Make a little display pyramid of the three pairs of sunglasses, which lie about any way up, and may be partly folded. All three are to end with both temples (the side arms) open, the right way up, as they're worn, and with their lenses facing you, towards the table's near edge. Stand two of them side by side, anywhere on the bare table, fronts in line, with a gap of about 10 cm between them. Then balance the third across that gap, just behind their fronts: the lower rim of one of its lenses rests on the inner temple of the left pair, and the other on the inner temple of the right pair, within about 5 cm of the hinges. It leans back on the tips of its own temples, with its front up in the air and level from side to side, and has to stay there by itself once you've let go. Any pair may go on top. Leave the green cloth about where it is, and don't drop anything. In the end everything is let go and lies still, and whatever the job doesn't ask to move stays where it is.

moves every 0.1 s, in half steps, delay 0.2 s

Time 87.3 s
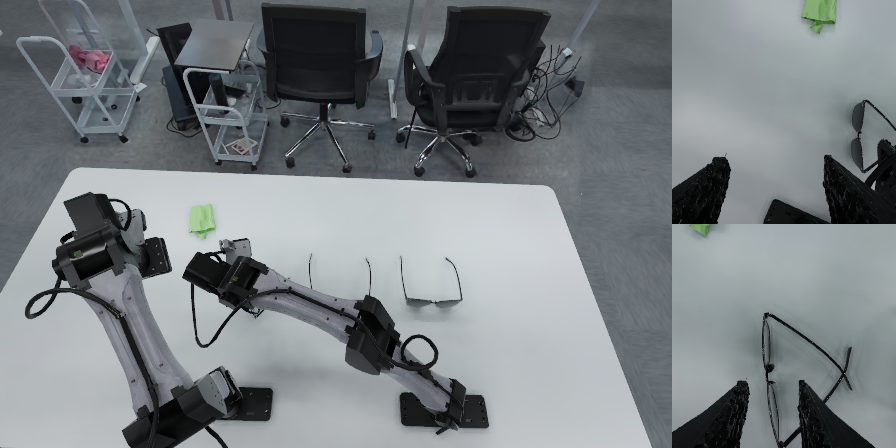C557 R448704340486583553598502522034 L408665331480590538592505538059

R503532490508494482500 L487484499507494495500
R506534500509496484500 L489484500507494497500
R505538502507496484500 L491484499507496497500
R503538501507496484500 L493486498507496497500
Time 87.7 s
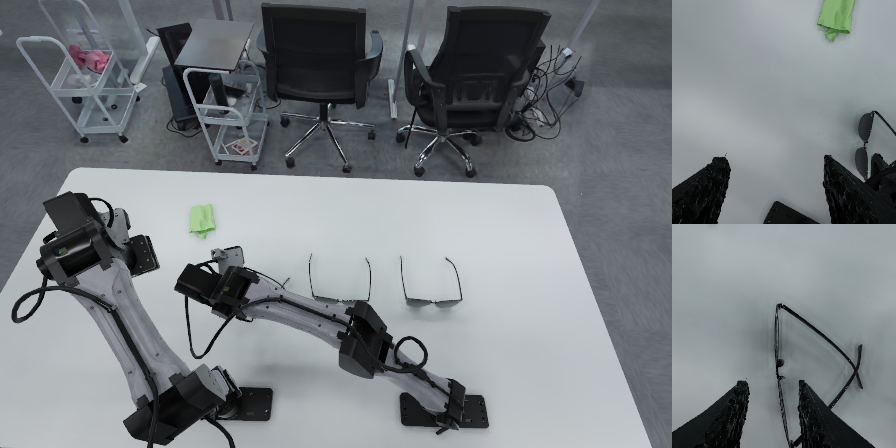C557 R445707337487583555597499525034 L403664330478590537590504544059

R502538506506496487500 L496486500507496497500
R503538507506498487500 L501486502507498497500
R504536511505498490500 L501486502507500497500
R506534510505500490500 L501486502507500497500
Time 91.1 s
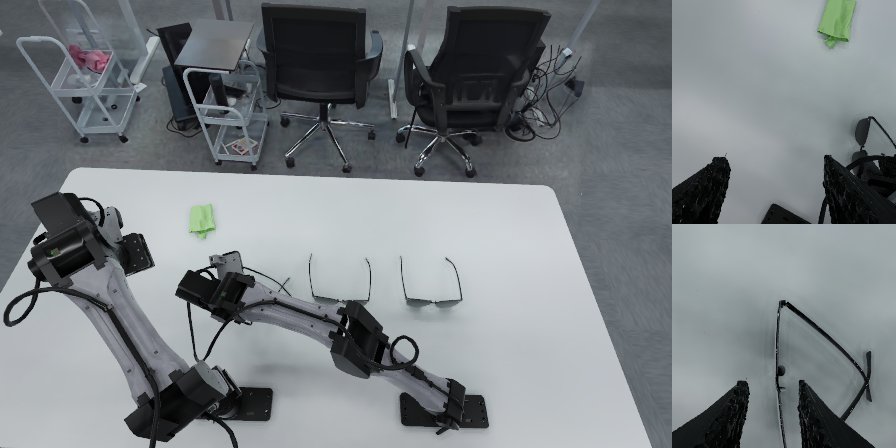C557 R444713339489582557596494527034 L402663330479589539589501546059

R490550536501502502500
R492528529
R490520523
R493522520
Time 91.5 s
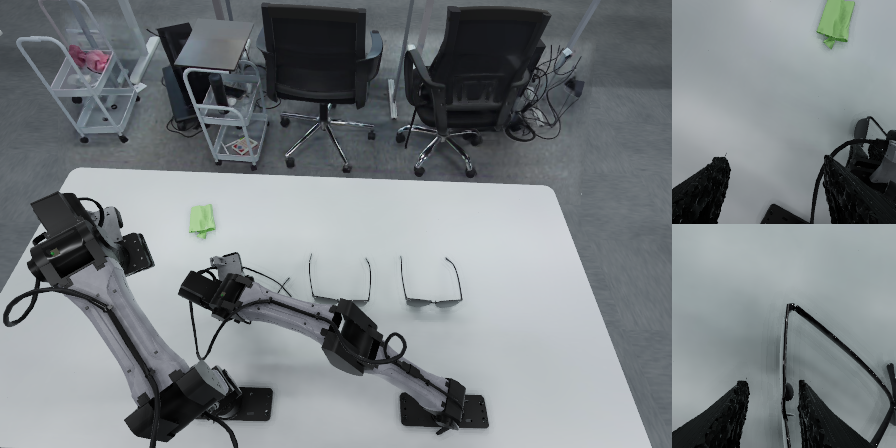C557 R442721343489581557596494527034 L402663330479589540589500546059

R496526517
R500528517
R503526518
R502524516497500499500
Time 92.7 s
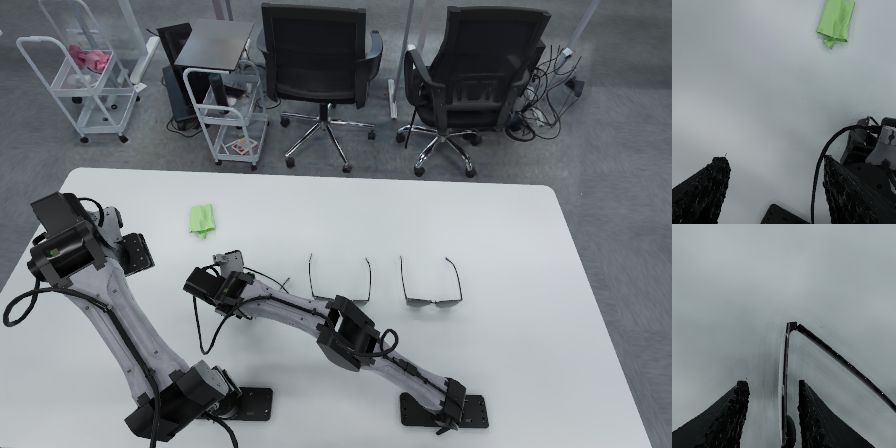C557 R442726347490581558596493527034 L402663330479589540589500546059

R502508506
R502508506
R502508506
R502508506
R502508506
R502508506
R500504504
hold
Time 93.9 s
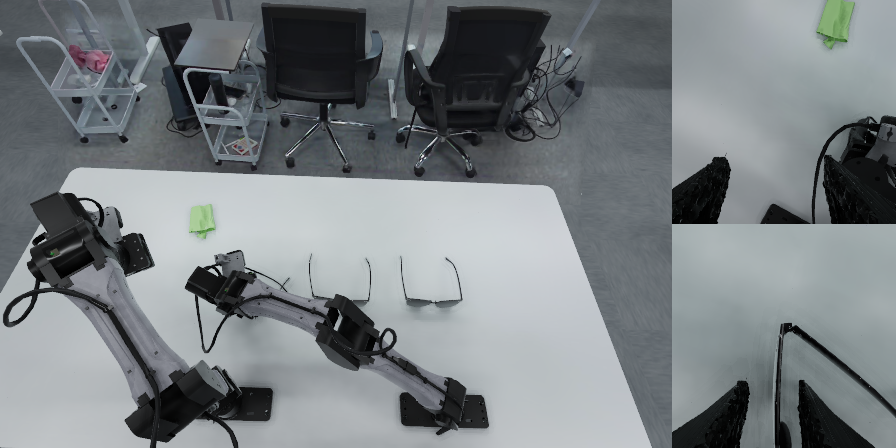C557 R442728348491581558596492526034 L402662330479589540589500546059

hold
hold
R500498500498500501494
R500498500498500501494
R500498500498500501488
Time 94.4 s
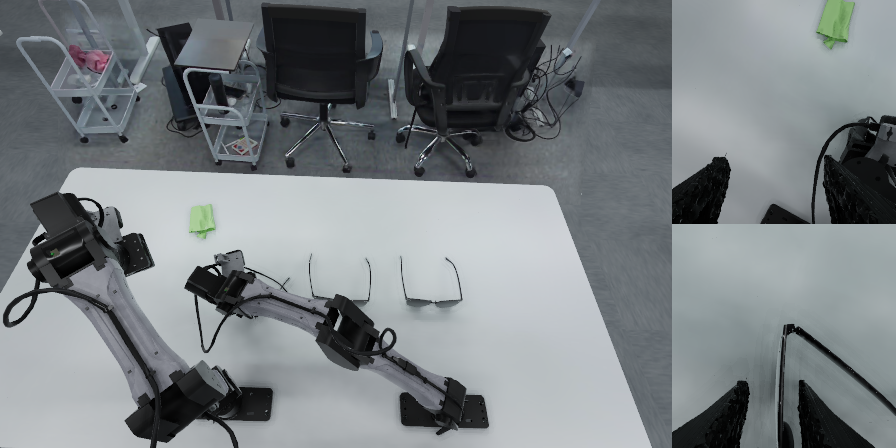C557 R442728347490581557596493527032 L402662330479589540589500546059

R500498500500500500488
R502500499500500500488
R502500499500500500489
R501500497500500500491
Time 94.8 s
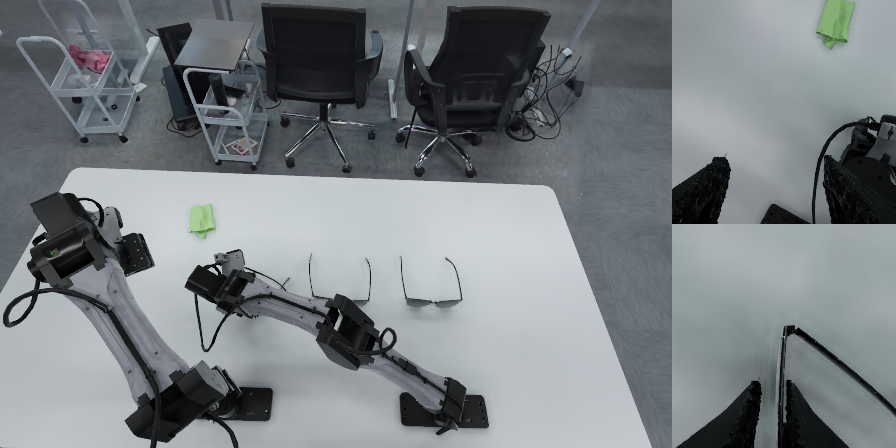C557 R442728348490581557596493527017 L402662330479589540589500546059

R501500497500500500494
R501500497500500500495
hold
hold
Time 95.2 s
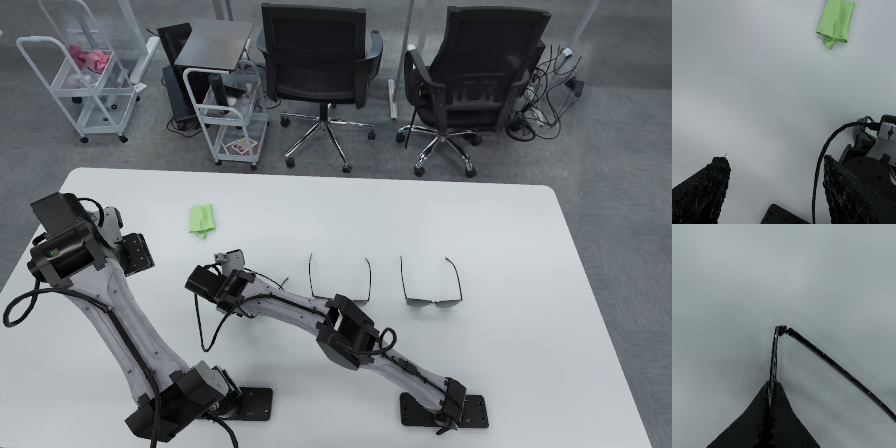C557 R442728348490581557596493527002 L402662330479589540589500546059

hold
R502500499500500500504
hold
R502492499 L499502509501504502500
R500484500 L500504517503508503500
R500464500 L501510540508518505494
R500444500 L502514561516526507494
R506430504493502505500 L506518588521536511488
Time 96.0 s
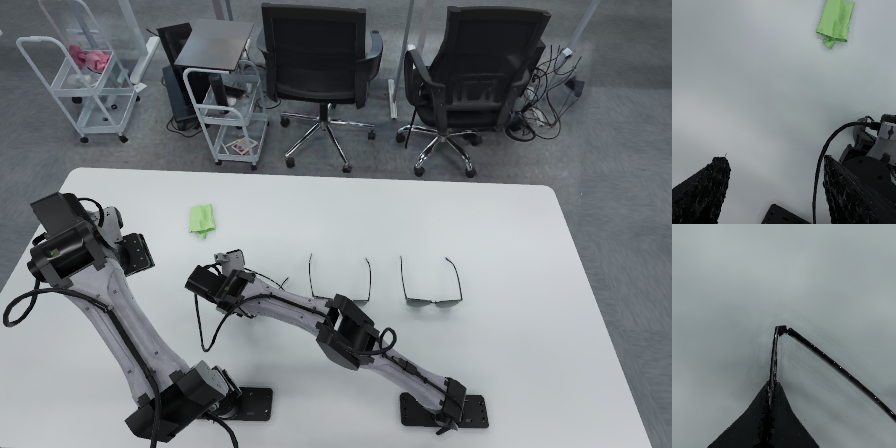C557 R442727348490581557596493527002 L402663331480589540590500544058

R517436506488504507500 L510516608528544513488
R525468503486504501500 L507504590524536512488
R537474507477506507500 L509502591527536515488
R538460509472508517500 L514504597530540516488
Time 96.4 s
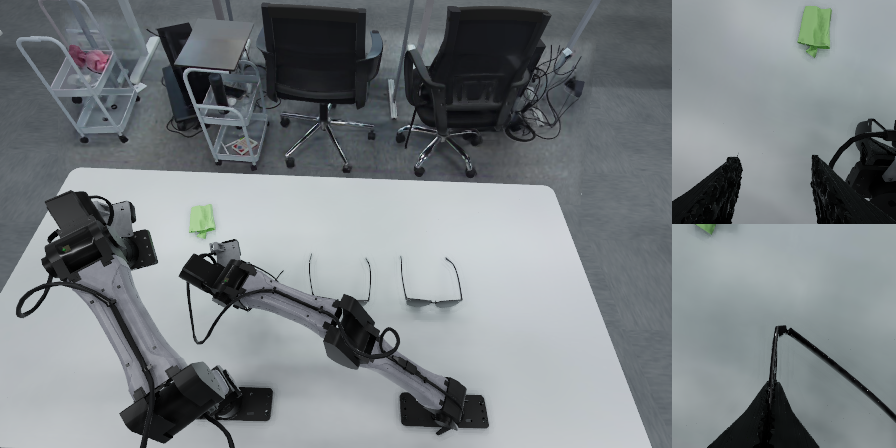C557 R441717349486582556596499526002 L404667340485586549596500529041

R542440509467512530500 L524514606532548516488
R547416510464514540500 L529508609535550519488
R543392507466514550500 L533502607538552520488
R533382502467514558500 L539502607538552520488
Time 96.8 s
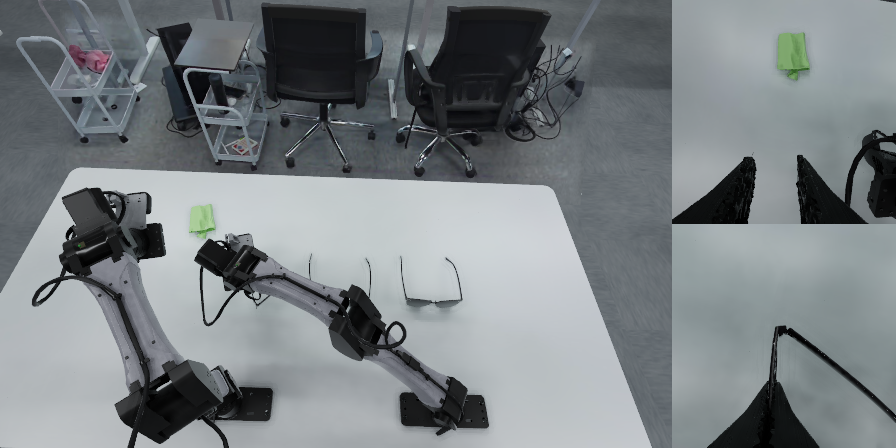C557 R448719352486589544597505522002 L406670349490581558599502514026

R528386494467512560500 L544500601540552521489
R524394489467510560500 L548502597540552521492
R528396483467508560500 L554504590540552521494
R531396480468506562500 L559500585540550521495
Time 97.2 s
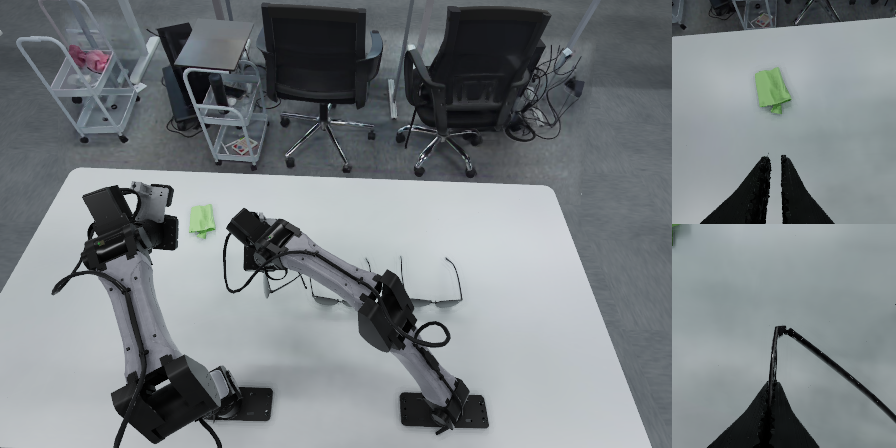C557 R458708354472591530596527510002 L412672361500571570599509491008

R529394480471504563500 L563498579542550520500
R526392484471504565500 L565496573542550520500
R516400502474502566500 L568498566542550520500
R510410515474500566500 L573496560543550522500
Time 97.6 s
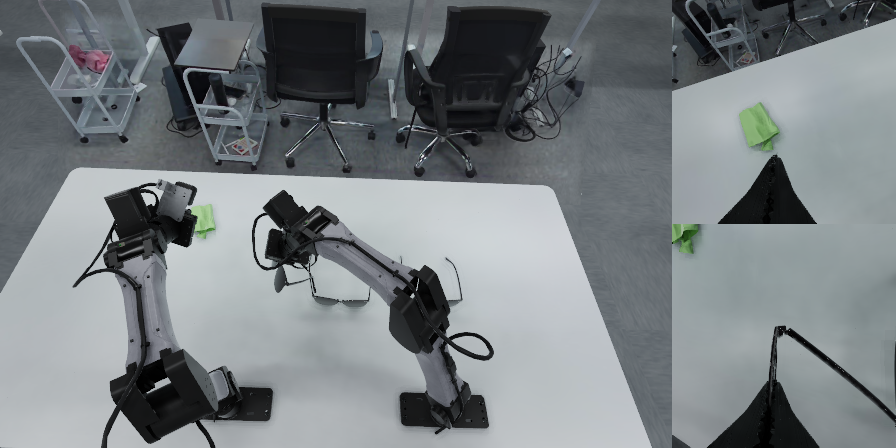C557 R468699353451586516587550495002 L422675370513559579593521469000

R509420535477498567500 L576500552543550522504
R509426546477496569500 L578500547542550520500
R517422549482492569500 L579502538542548520500
R522422551484490569500 L580502534544546519500
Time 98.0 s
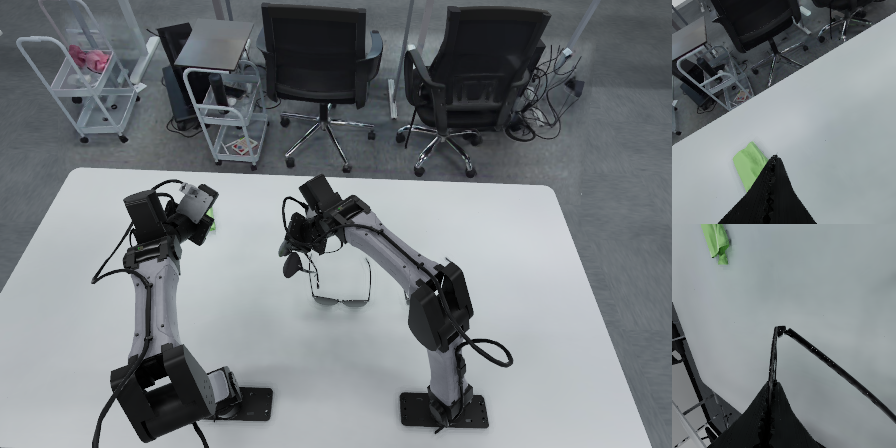C557 R473694359434575509573566483002 L430676375525549583583533455000

R510436531489488554500 L561502526534536515500
R514450525489486549500 L559500520533534513500
R522458524487484550500 L560500515533534513500
R526464522488484546500 L560508511528532513500
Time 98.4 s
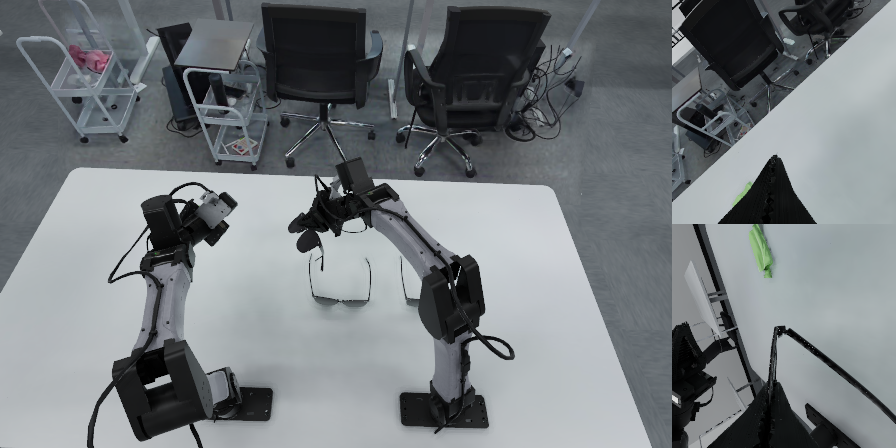C557 R481686370417555506553582477002 L440677377537539584571547447000

R543462528490486547500 L569510506531534514500
R551460527490486547500 L574508502536538514500
R533460513494486539500 L560510500530530510500
R525466503496486534500 L562508495532532511500
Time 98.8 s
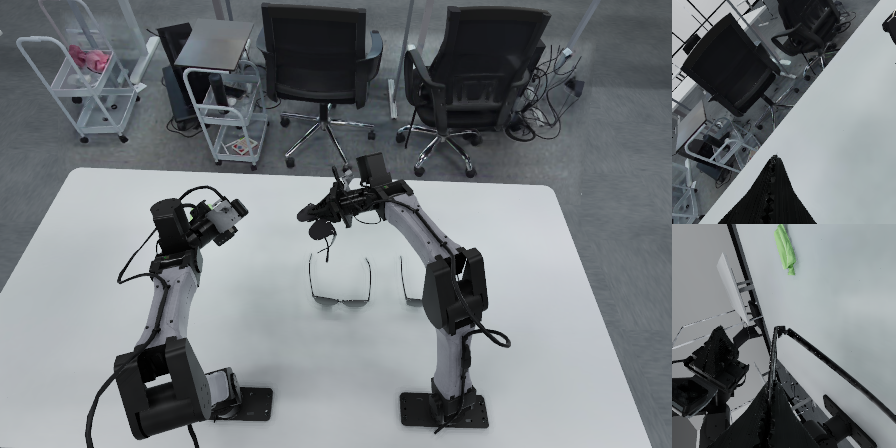C557 R487683376408540502538589473002 L447678377547531583560558445000

R516470496496484529500 L567508489536536514500
R508476493498486522500 L580512480540540515500
R503480490498488518500 L585514471543542516500
R501482491499490513500 L582512464545542517500
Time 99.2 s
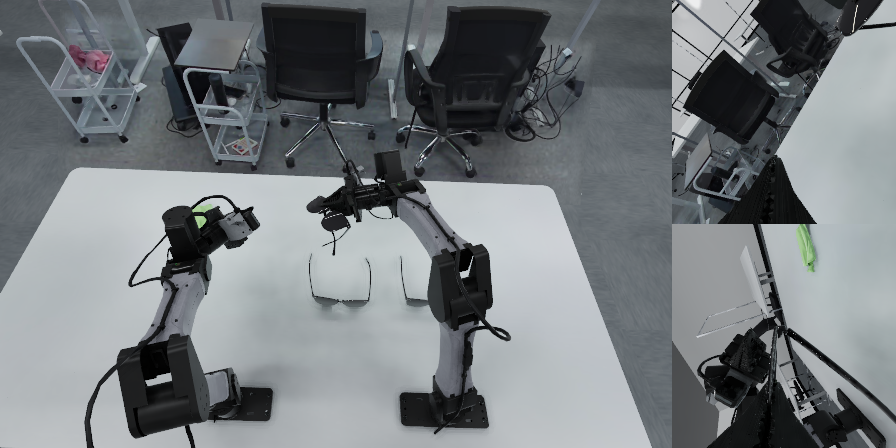C557 R493680379404528500527592472002 L455679375557523579548569445000

R496484491498490511500 L581508460547542516500
R496488491497492510500 L578506453547542516500
R497488493497492510500 L578510446547542516500
R497488493499492509500 L576510442546540514500
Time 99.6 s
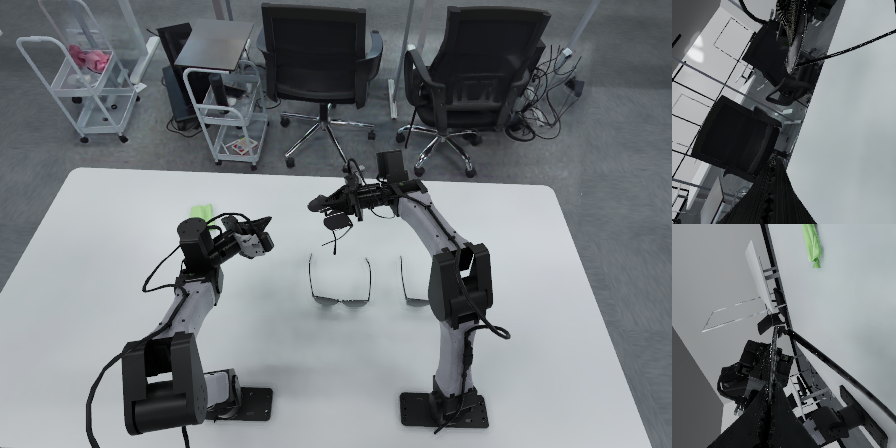C557 R493679379403525499525593473002 L468681368572513569530583453000

R497488493499492509500 L574510441546540512500
R497488493499492509500 L578510459540534510500
R497488493499492509500 L579508476535526508500
R497488493499492509500 L562508489526518505500
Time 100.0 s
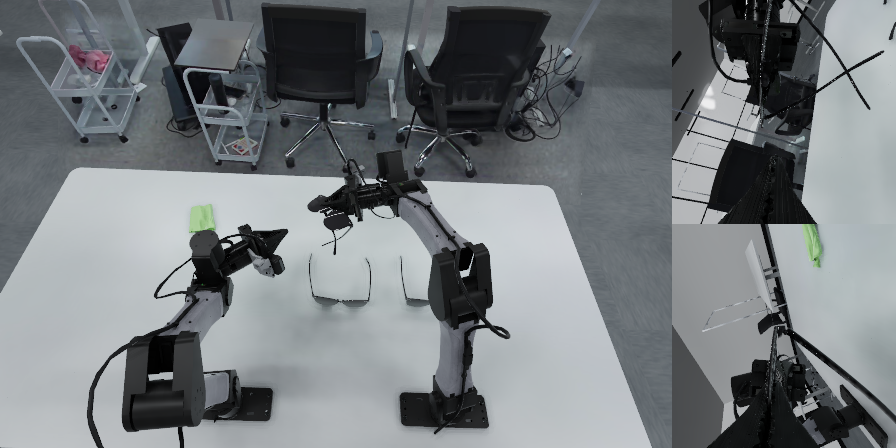C557 R493679379403525498525593473002 L477683361582506558518592464000

R497488493499494509500 L549506500516508502500
R497486493499494509500 L539508511509502501500
R498488494498494507500 L538510515
R500492494498494507500 L532508522
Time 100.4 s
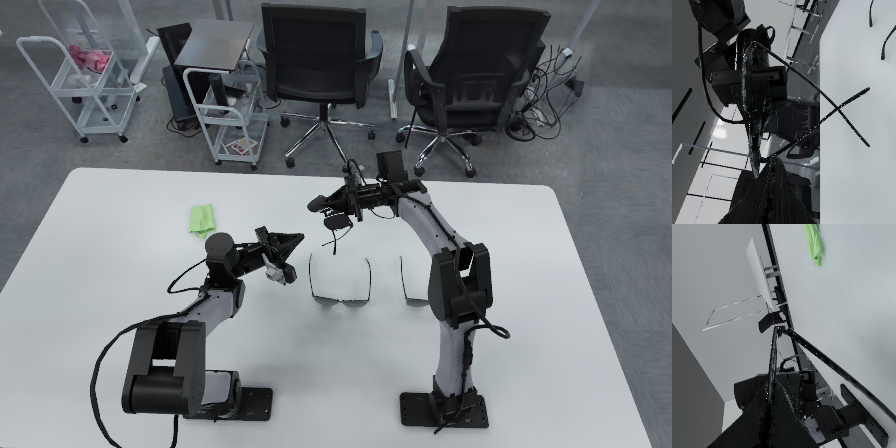C557 R493679379403525498524593473002 L487683358588502548512596474000

R500492494498494505500 L525502525506494500500
R500492494498496505500 L518496525506494500500
R500492494498496505500 L516496526506494500500
R500492494498496505500 L518496525506494500500
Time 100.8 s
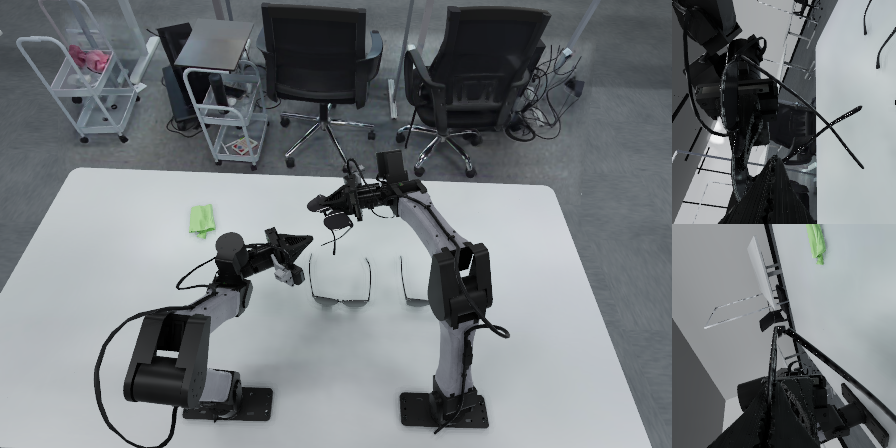C557 R493679379403524497524593473002 L491684358589503546511596473000

R500492494498496505500 L522498524504494500500
R500490494498496505500 L522500524504494499500
R500492494498496505500 L517498521504494499500
R500492496 L511500522504494499500
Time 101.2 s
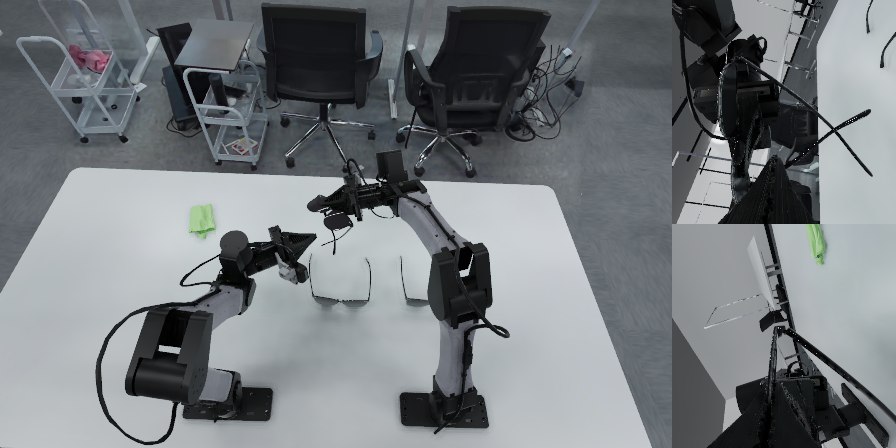C557 R493678379403523497523593473002 L494684359589503546510596474000

R499494496 L507498519504494499500
R499494498 L507496517504496499500
R499494498 L508498516
R499494496 L508498516
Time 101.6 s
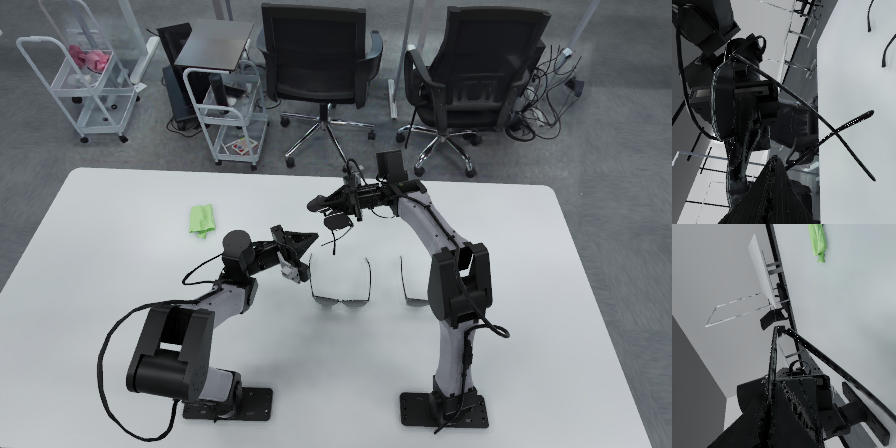C557 R493678378403523496523593473002 L494684360588503547510596474000

R499494498 L508498514
R499494498 L508498514
R499494498 L508498514
R499494498 L508498514
R499494498 L508498514
R499494498 L508498514
R500496500 L508498514
L505498513
L504496509
L500496506
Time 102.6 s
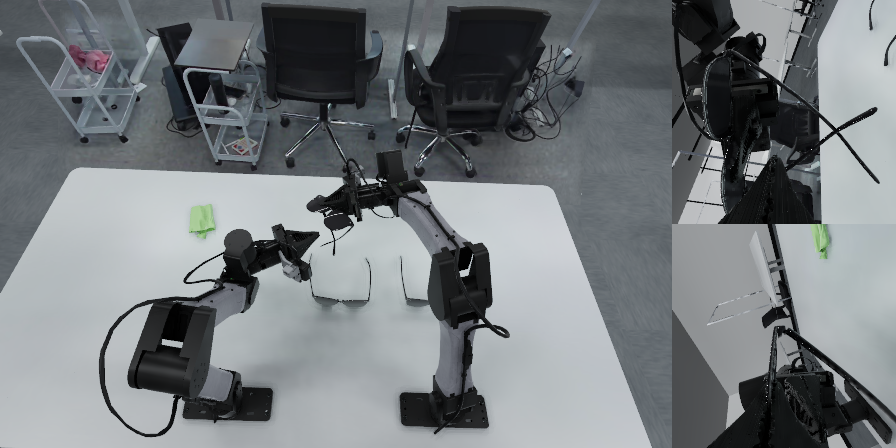C557 R493678378402522495522593472002 L495685361588503547511596475000

L501496504
hold
hold
hold
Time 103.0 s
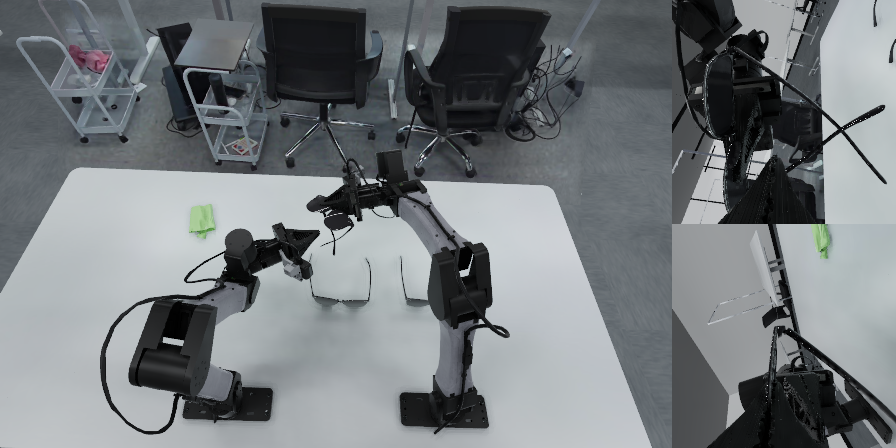C557 R493678378402521495522594472002 L495684362588502548511596476000

L508500510499496498500
L513498516499494498500
L525500525
L532500528
L536500531
L535502529497496497500
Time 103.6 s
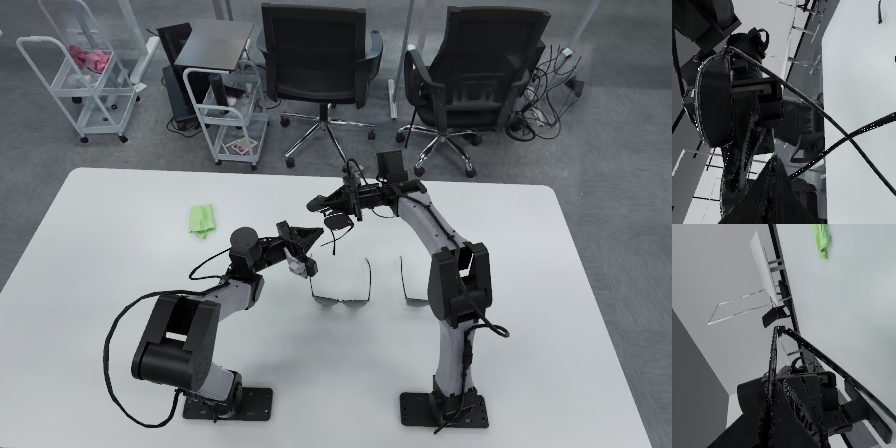C557 R493678378402521495522594472002 L499684365587502549511597477000

L534500526
L532502522497498497500
L527500515
L522500513497500497500
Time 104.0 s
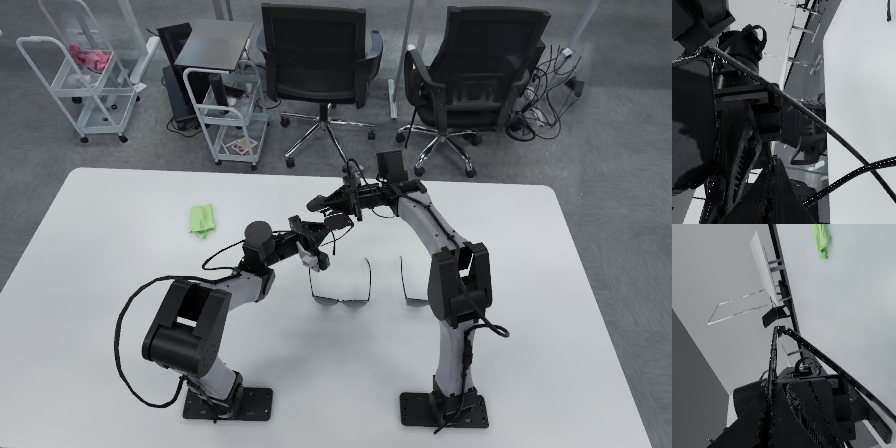C557 R493678378402521495522594472002 L504684368587502549511597477000

L515504501
L512510491
L515516477
L517524467
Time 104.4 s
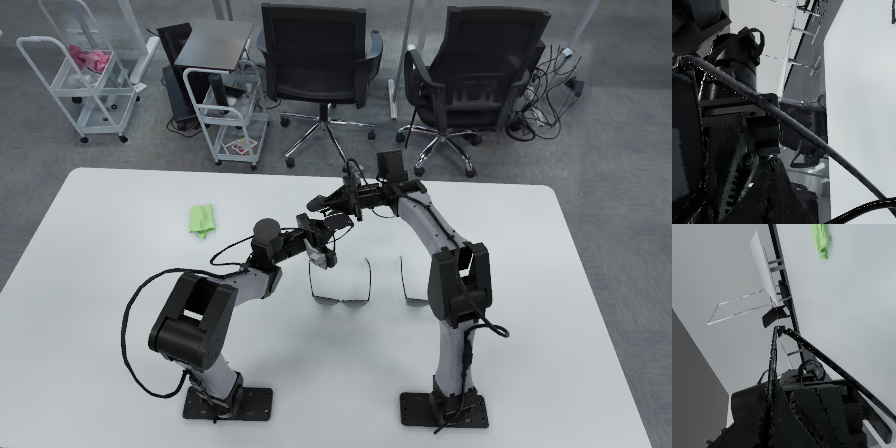C557 R493678378402521495522594472002 L509684369588501548511597477000

L518534459493500498500
L516532457493498498500
L507522469
L506516472
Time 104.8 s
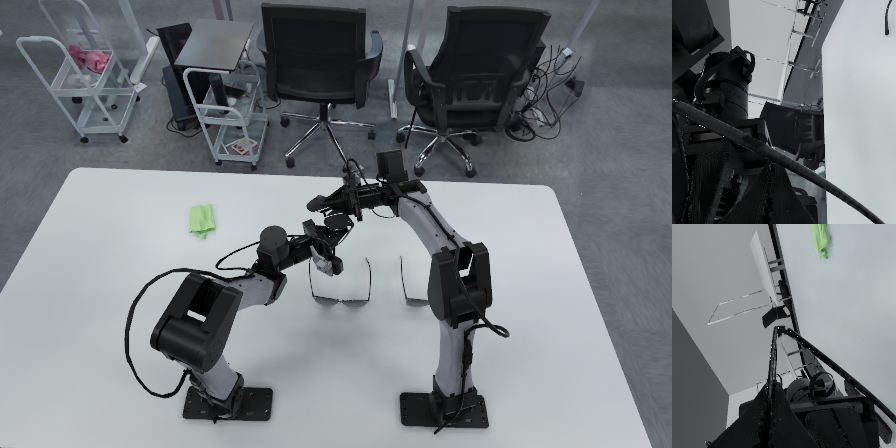C557 R493678378402521495522594472002 L512687365588501547511597477000

L505510474
L506508470
L503506473
L500500477
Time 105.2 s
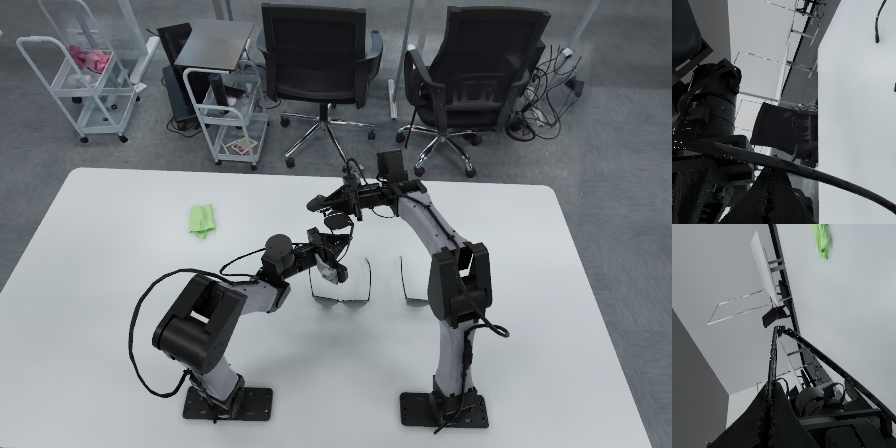C557 R493678378402521495522594472002 L515689361588502548511596476000

L500494477
L501492474
L503490473
L500486477
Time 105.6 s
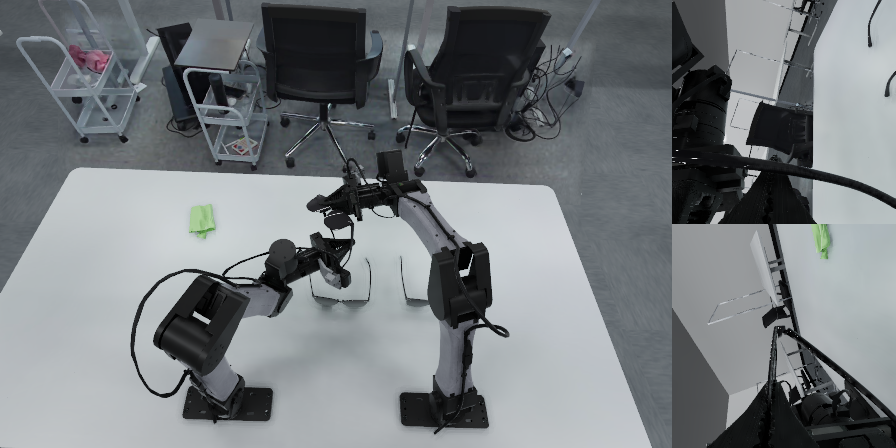C557 R493678378402521495522594472002 L517691359588503548511596475000

L496486480
L493486483
L493486483
L493486483
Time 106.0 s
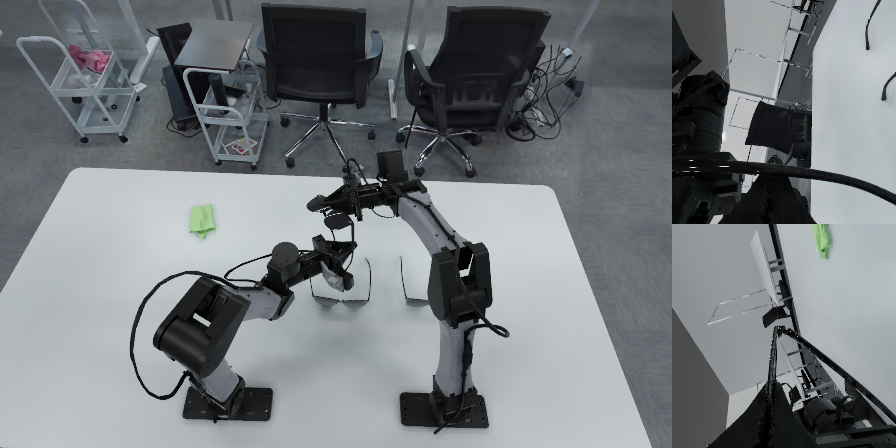C557 R493678378402521495522594472002 L518691358587503549511596475000

L495486482
L495486482
L493486483
L493486481
L493486481
L493486481
L495486482
L495486482
L496488484
L497490486
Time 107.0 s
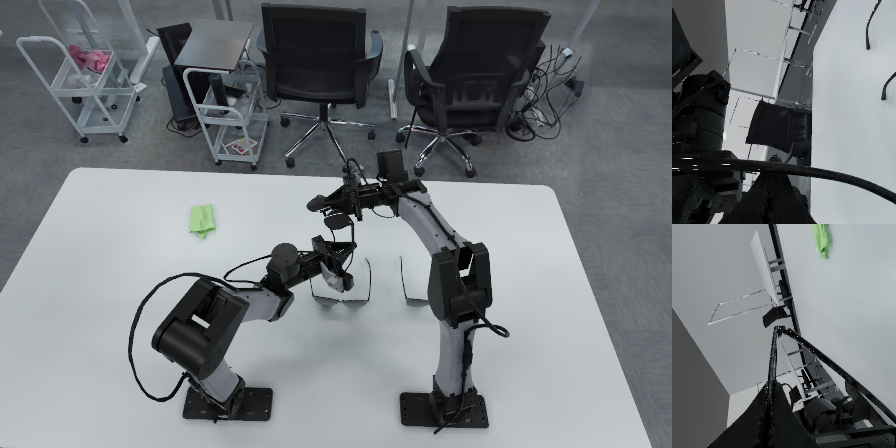C557 R493678378402521495522594472002 L517691358587503549511596475000

L499490486
L499490487
L499490487
L499492487
L499490487
L498490488
L499492487
L499492487
L498490488
L499492487
L499490487
L491492499
L482494509
L468498529
L456502547
L454510559
L458516557499508498500
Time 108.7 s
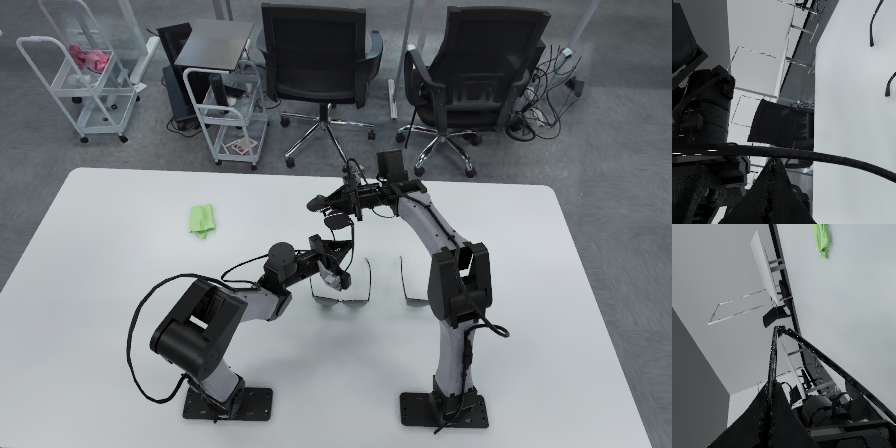C557 R493677378402521495522594472002 L514690360586502550512596475000

L464518551499510498500
L464518546499510498500
L465520542500510500500
L467524536500510500500
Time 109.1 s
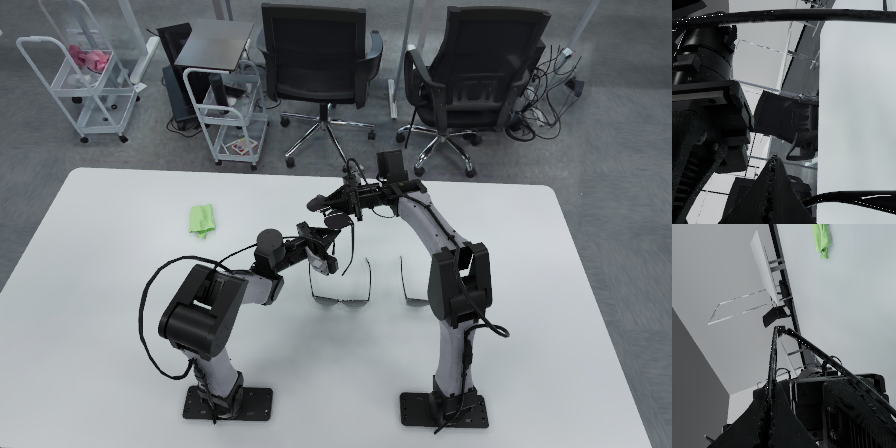C557 R493677378402521495522594472002 L507692370585502552513596476000

L475520525500508500500
L480520521500508500500
L481518518500508500500
L480518521500506500500
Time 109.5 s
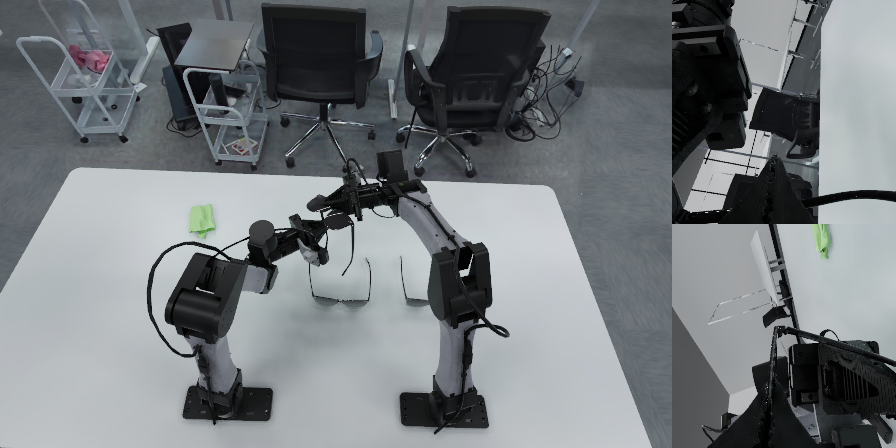C557 R493677378402521495522594472002 L502695376586501551513596476000

L481518518
L484518513
L484518513
L482518515
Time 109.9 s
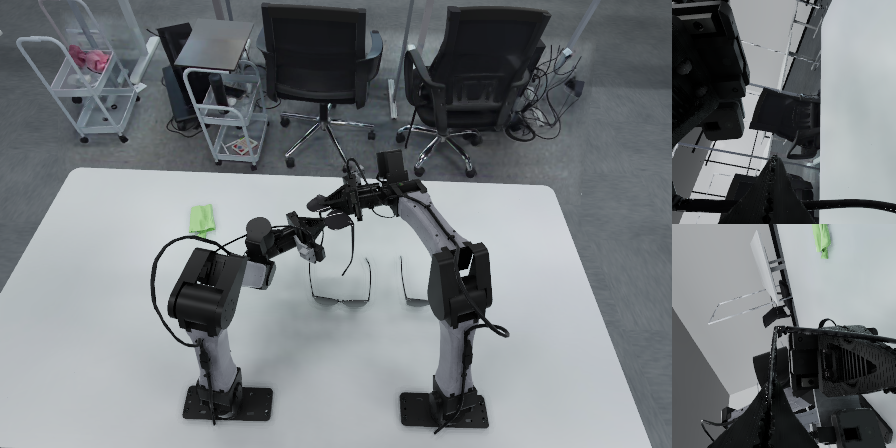C557 R493677378402521495522594472002 L501696379586501550513596476000

L484518513
L485516512
L485516510
L487516510
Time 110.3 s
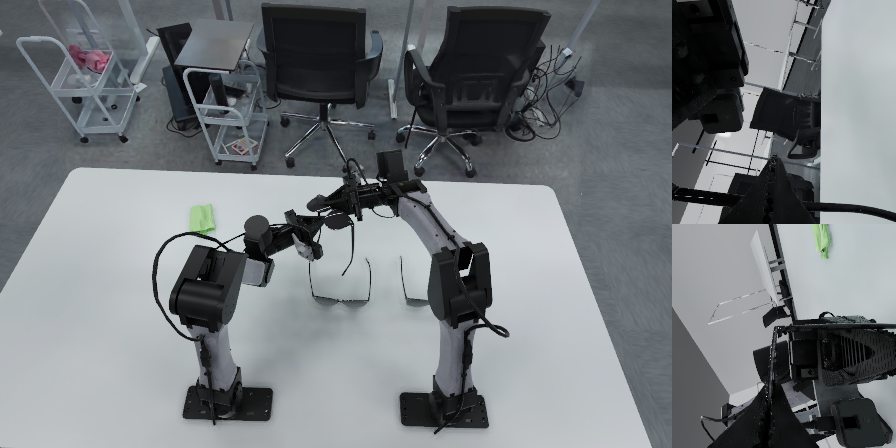C557 R493677378402521495522594472002 L499697381587500550513596476000

L488516507
L490516506
L491516505
L491516505
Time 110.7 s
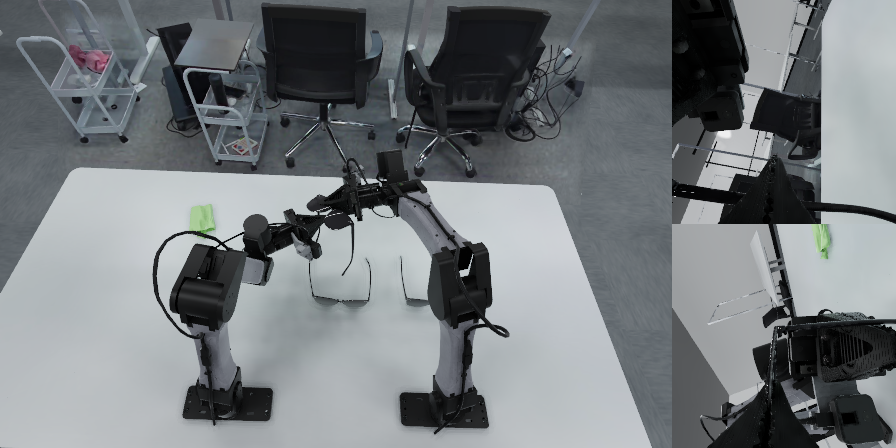C557 R493678378402521495522594472002 L499697381587500550513596477000

L491516505
L489516504
L489516504
L491514504
L491512505
L491512505
L491512505
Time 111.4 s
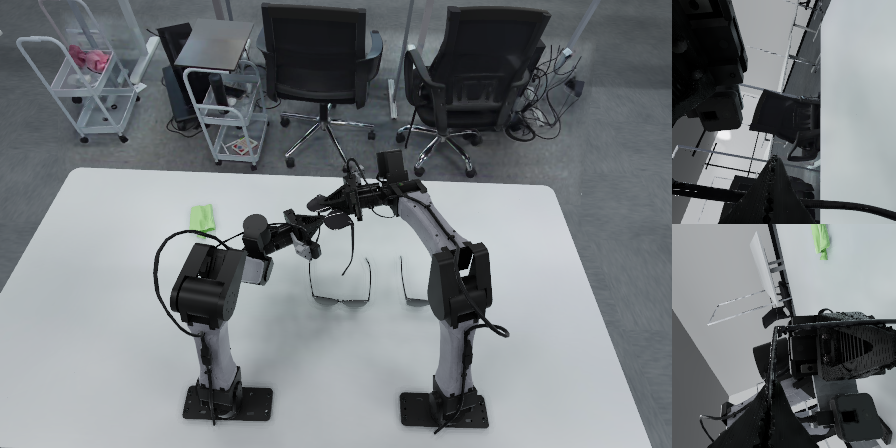C557 R493678378402522496522594472002 L499697381587500549513596477000

L491512505
L491512505
L491512505
L493510505
L497508503
L497506503
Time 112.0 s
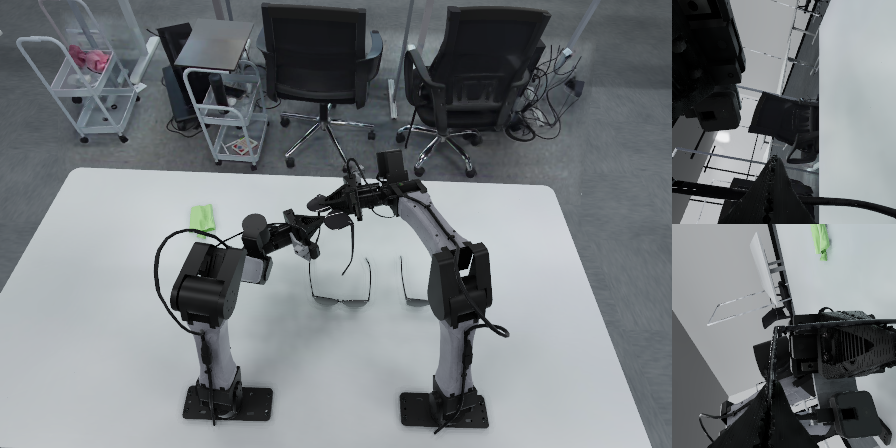C557 R493678379403522496522594473002 L498698381588500547512596476000

L497506503
L497504503
L497504503
L497504503
L497504503
L497504503
L497504503
L499502496
L499500492
L482498477
L464498462
L441496448
L430480441
